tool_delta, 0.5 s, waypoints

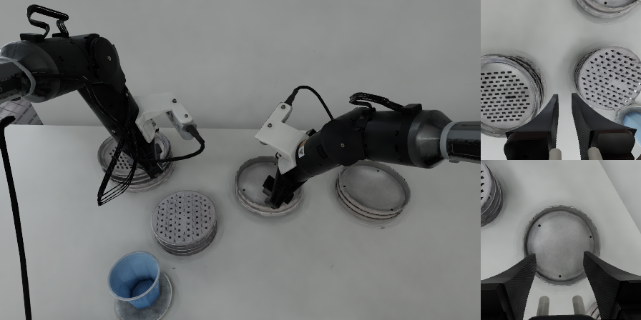R 86 415 364, -28 86 43, 51 -24 82, 65. L -152 385 361, 17 98 12, 54 1 -84, 16. Camera 496, 2 71 70, 100 -3 0

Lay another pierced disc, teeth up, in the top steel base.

R530444480483533436501 L500500500500500500500
